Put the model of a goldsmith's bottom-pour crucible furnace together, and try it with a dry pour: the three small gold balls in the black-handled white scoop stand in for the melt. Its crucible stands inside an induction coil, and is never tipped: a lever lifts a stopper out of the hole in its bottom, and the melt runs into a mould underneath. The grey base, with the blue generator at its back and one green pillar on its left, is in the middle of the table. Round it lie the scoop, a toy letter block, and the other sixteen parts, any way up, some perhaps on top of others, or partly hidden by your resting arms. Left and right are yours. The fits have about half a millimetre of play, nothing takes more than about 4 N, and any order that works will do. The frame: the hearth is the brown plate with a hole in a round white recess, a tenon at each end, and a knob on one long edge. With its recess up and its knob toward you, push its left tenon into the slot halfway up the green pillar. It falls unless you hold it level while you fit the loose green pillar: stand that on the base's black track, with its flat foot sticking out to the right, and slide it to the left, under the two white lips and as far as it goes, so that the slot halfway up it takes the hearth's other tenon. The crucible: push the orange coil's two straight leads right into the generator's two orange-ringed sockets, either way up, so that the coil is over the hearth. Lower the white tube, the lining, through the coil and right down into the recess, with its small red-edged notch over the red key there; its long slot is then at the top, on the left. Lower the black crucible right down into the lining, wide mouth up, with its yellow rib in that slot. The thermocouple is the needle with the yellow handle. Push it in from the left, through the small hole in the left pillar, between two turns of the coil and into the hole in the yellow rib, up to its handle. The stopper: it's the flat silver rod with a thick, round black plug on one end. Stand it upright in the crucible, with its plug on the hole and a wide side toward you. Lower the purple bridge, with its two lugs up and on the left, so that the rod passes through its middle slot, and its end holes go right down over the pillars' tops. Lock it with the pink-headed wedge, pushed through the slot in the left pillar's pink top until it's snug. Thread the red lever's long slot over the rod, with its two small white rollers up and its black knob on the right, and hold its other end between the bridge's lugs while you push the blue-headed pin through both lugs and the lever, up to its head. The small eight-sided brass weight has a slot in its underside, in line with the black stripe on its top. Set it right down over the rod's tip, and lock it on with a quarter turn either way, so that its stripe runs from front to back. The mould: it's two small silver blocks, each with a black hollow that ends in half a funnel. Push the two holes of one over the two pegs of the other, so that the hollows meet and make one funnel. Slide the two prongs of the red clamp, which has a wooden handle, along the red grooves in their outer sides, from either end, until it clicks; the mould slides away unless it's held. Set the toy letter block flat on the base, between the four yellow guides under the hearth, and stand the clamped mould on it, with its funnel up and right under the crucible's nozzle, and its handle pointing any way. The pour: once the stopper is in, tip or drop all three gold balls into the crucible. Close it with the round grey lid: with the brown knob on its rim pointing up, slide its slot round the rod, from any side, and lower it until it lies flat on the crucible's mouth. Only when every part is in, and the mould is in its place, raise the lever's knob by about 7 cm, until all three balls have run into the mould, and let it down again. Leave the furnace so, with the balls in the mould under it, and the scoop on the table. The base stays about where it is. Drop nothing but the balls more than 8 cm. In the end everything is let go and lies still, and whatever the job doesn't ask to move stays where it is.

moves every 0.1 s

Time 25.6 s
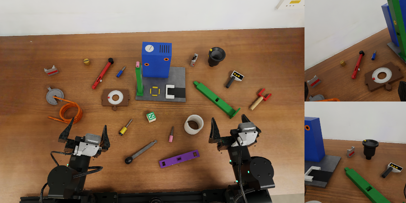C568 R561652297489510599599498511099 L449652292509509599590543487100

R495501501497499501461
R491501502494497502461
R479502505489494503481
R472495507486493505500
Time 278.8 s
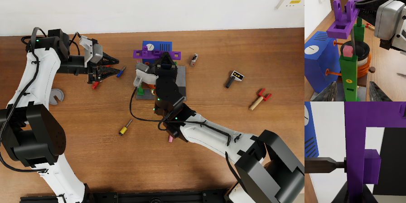C568 R510632344505501600499400501010 L472639336594530514515499401037

R500503501
hold
hold
R500497500
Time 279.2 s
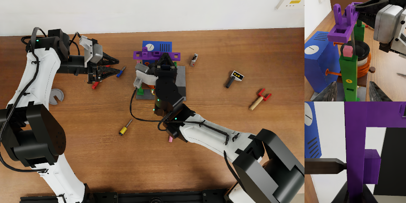C568 R510633344505502600499400502010 L472639336594530514515499401037

R500497500
R500498500
hold
hold
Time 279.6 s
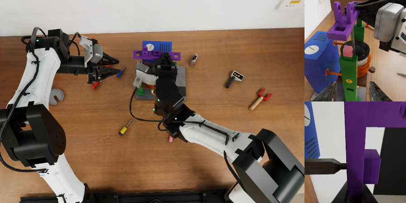C568 R510632344506501600499400501010 L472639336594530514515499401037

hold
R500500498
R500501497500499501491
R500505495
R500506493
R499503495
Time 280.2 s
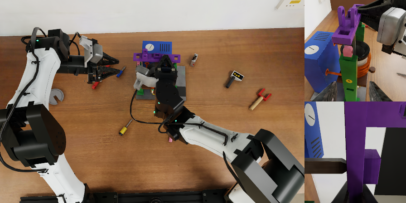C568 R510634342505501600500400501010 L472639336594530514515499401037

R499504497
R501505499
R501508499
R500510499
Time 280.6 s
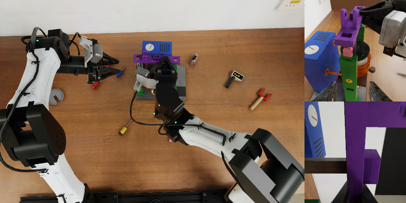C568 R510635342505500600501400500010 L472639336594530514515499401037

R500509499
R500505500
R500503500
hold
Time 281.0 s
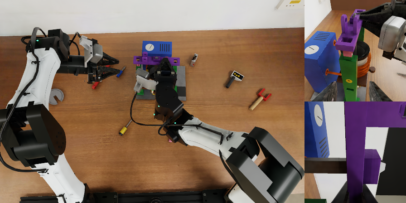C568 R510637342505501600500400501010 L472639336594530514515499401037

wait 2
R500504500
R500507500
R500510499
R501510499
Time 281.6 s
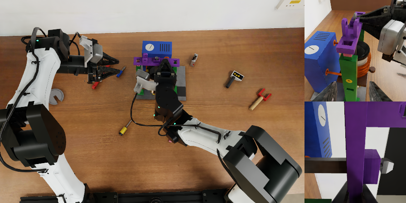C568 R510639342505501600500400501010 L472639336594530514515499401037

R500507499
R500503500
hold
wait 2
R500503500
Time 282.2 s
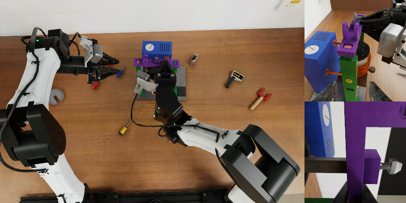C568 R510640342505501600500400501010 L472639336594530514515499401037

R500505500
R500508500
R500510500
R500510501
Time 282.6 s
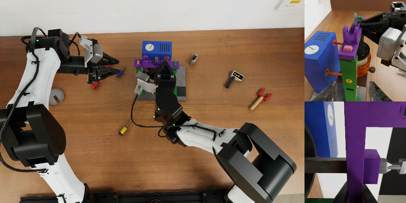C568 R510642342505501600500400500010 L472639336594530514515499401037

R500507501
R500506500
R500505500
R500504500
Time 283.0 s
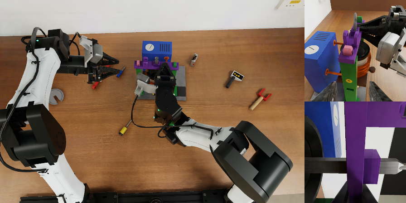C568 R510644342505501600501400501010 L472639336594530514515499401037

R500503500
R500503500
R500503500
R500503500
R500503500
R500503500
R500503500
R500503500
R500503500
R500503500
R500503500
R500502501
R500501500
R500500500500500500491
R500500500500500500514
R500500500500500500512
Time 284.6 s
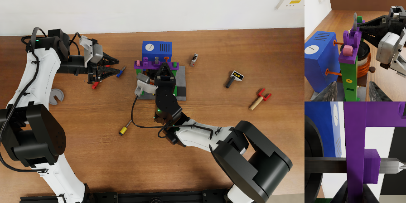C568 R510645342505501600500400501016 L472639336594530514515499401037

R500500501500500500509
R500494501
R500494501
R500495501
R500495501
R500495501
R500495501
R500495501
R500495501
R500495501
R500495501
R500495501
R499495501
R500495501
R500495501
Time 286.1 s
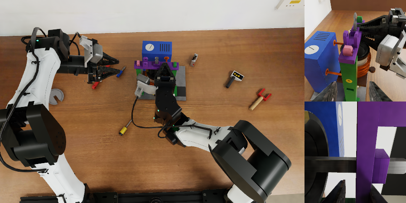C568 R510645342505501600500400501021 L472639336594530514515499401037

R500495500
R500496500
R500496500
R500496500
R500497500
R500497500
R500498500
R500498500
R500498500
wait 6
R500500496
R500500493
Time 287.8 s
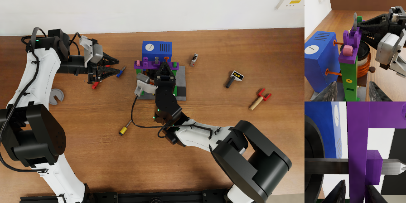C568 R510644342505500600501400500021 L472639336594530514515499401037

R499501481
R498504470
R499507466498498503500 L503503496498500503507
R502506468497497506500 L507506492496501505507
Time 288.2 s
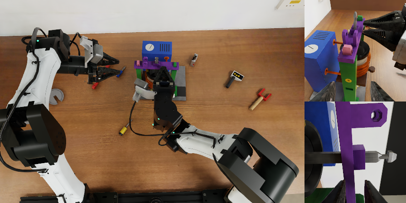C568 R509641335503499600504400499021 L473640335594531514515497401042

R506502479496496513500 L512513482490500510500
R507504488495495517500 L514515475488499515500
R506507492494493520500 L512515469486497519500
R505509493493491522500 L510511468487496521500
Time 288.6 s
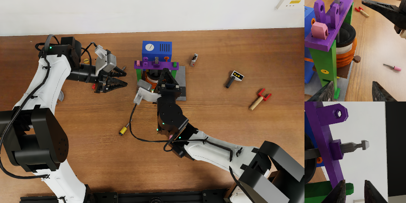C568 R510637331498501600522402502021 L478649328589545506515483403044

R505510493492491523500 L506513468488493522500
R505509494492491524500 L503517468488492523500
R504511493491491524500 L499519468487489523500
R504513492490491524500 L496520469489488524500
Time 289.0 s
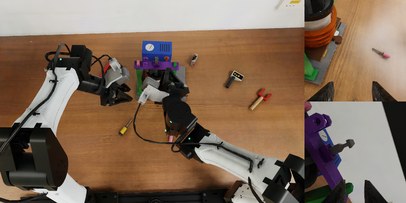C568 R511633329489505599544411509021 L481656316577564502524474407044

R505515490489491524500 L492520470490486524500
R505515490488491524500 L490520471492485524500
R504517489487492524500 L486520473494483524500
R504518488487492524500 L484520474495481523500
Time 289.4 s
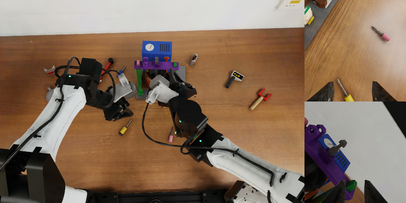C568 R512631326480509598564426520021 L480665305560580502541472413044

R504519487486493523500 L481519475497480523500
R504521487485493522500 L479519476498479523500
R504521486484494522500 L476518478501478522500
R504522486483494522500 L475518480503477521500
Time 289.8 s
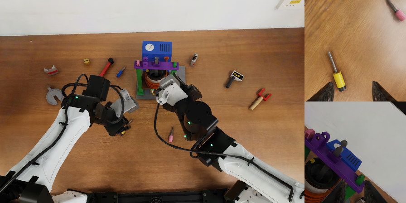C568 R514630322472515595578446532021 L476673295541591507560479423044

R505523485483495522500 L473518483504476520500
R504523486484496521500 L474515486505477518500
R503524489486496516500 L478509493505481514500
R502526490486497513500 L483509499506485511500
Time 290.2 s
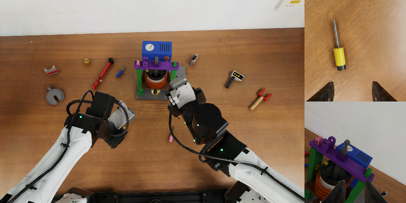C568 R515629319465518592586467539021 L470679289524596514575491435044

R503527490486497511500 L487509504507489508500
R503527489486498510500 L489510502505491507500
R503525491488498508500 L491506502505493505500
R503526492488498508500 L494503505505495503500
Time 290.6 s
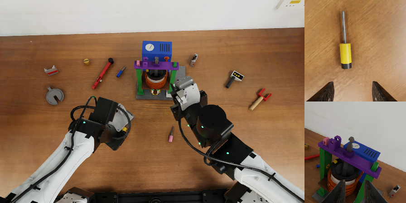C568 R516630316460520590588481543021 L468683288518597517580496440044

R504527491487498508500 L496503506504496502500
R504528490486499508500 L497503506504497502500
R503527491488499507500 L497504505503498502500
R503526492488499506500 L497503503502498502500
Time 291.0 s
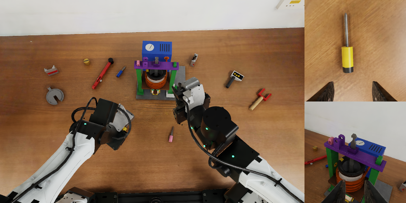C568 R516630313457522587589494545021 L468685289518596519581497441044

R504528492488499505500 L497501503502499502500
R503527494490499503500 L497500503502499502500
R502526497492499501500 L497499503502499502500
R502527498493500499500 L497500503502499502500
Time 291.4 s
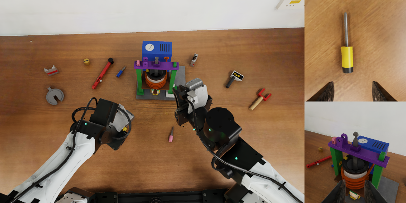C568 R517630312455523586589501546021 L468685289517597519581497441044

R502528499493500497500 L497499503502499502500
R502528499494500497500 L497500502502499502500
R502527499494500497500 L498500501
R502522499495500497500 L498499501
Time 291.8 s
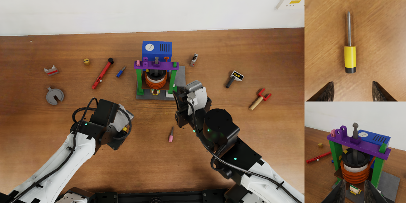C568 R517634312455526585589502546021 L468685289516597520581499442044

R501513501497500498500 L499498501
R500509501 L500498501
R500507500 L500498501
R500504500 L500498501
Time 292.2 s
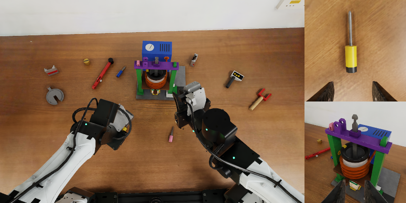C568 R518637312455529585589502546021 L468685289515597521581500442044

L500498501
L500498501
L501498501
hold
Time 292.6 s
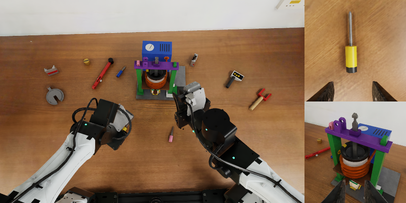C568 R518637312455529585589502546021 L468685290515597521581500442044

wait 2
L501503502
L501507504
L501514504
L500520501498499501500
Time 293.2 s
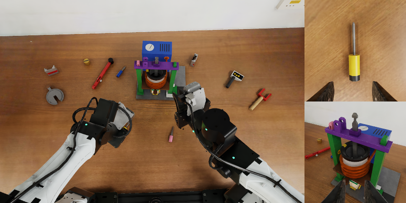C568 R518637312455529585589502546021 L469686293517595525581501442044

L499522497496499502500
L499519496496499502500
L499517497496500501500
L499517497496500501500
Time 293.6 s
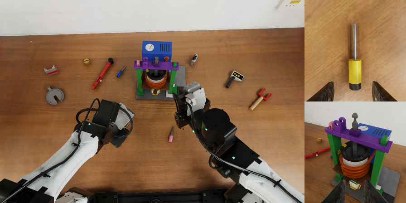C568 R518637312455529585589502546021 L469689293516595525582501443044

L500517496496500501500
L499516496496500502500
L499514496496500502500
L499512496497500501500
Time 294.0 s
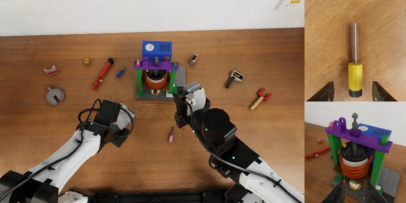C568 R518637312455529585589502546021 L469692294516596525582501443044

L499510495497500501500
L499509494497500501500
L499508495496500501500
L499508495497500501500
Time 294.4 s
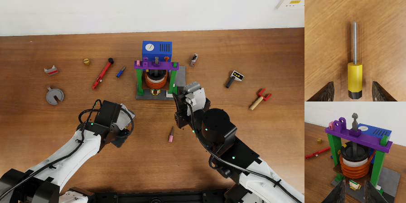C568 R518637312455529585589502546021 L469693293516596524582501443044

L500506496
L500504497
L500502499499500501460
L500501500499500500460
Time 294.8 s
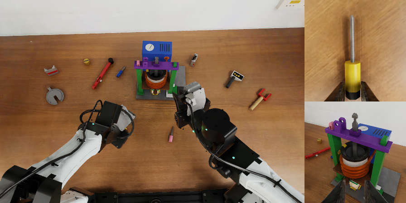C568 R518637312455529585589502546021 L469694292515596522582500443017

L500500500500500500480
L500500501500500500486
L500500501500500500486
L500500500500500500486
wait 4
R492507498500499500500 L500495500
R484515496500497500500 L500490500
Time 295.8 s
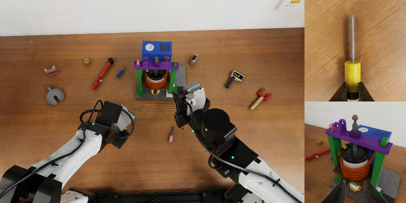C568 R517637312455528585588502547021 L469694292515596522582500443014

R477527491499496499500 L499482502500501500490
R473534486498495498500 L500474507502502500490
R474535485498496498500 L501469512505502499490
R479532486498497498500 L504465528512508498490
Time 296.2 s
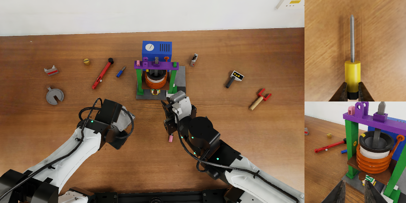C568 R508647308449528581585501553021 L468691291514598517581499442014

R483528486499498499500 L504466536516513497490
R490517490 L502468541518518499490
R496509494 L501470543519521500490
R499502497 L502470544519524500490
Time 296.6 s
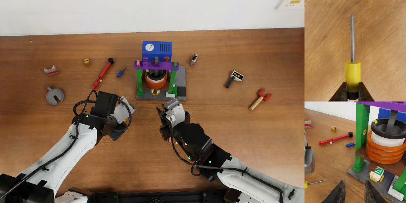C568 R505653306448530580584500555021 L468684301516594530573509432014

R498499498 L501472543518525501490
R498500497 L500474541518525503490
R498500497 L500474540518525504490
R498500498 L499473539519524505490
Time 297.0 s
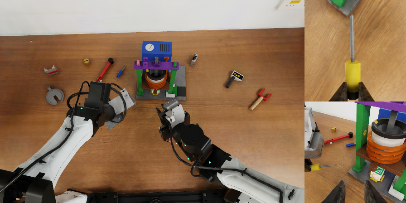C568 R505653305448529580584500554021 L466679313520589540557523421014

L498472539519524505490
L496472538519523506490
L495471538519523507490
L494471537519523508490
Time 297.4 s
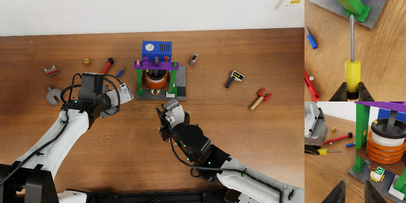C568 R505653305448529581584501554021 L464674324523583551539540417014

L493470536520522509490
L492470535520522510490
L492470534519521511490
L495475525515516508490
